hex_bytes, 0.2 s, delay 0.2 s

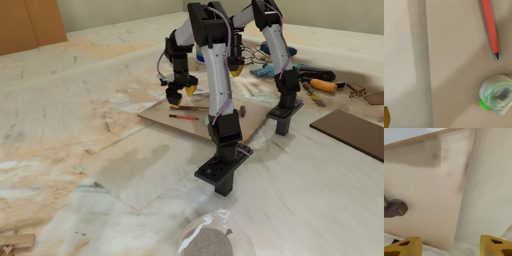R 221 494 1412, 2 95 -30, 42 26 87, 41. L -34 483 1081, 5 99 16, 52 -16 84, 88. Camera 649, 0 49 87, 100 0 0

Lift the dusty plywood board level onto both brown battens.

done
